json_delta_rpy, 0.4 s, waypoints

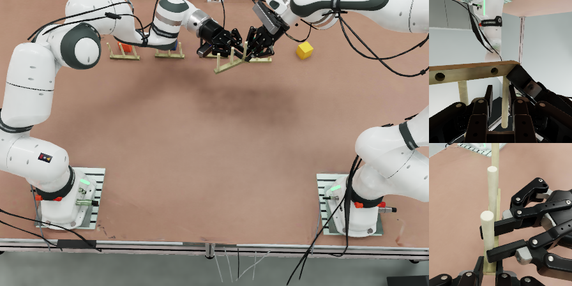R 434 -119 250, -33 61 -72, 88 48 1, 17. L 428 -97 275, -65 -76 1, 76 -65 -1, 24. Camera -315 0 1169, 40 -1 -91, 2 -100 2

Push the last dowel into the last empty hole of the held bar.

{"right": {"position": {"x": -6.8, "y": -0.3, "z": -7.0}, "rotation": {"roll": -0.3, "pitch": 0.4, "yaw": 0.1}, "grip": 0.00}, "left": {"position": {"x": 39.7, "y": 54.8, "z": 12.1}, "rotation": {"roll": -0.5, "pitch": -1.0, "yaw": 0.0}}}
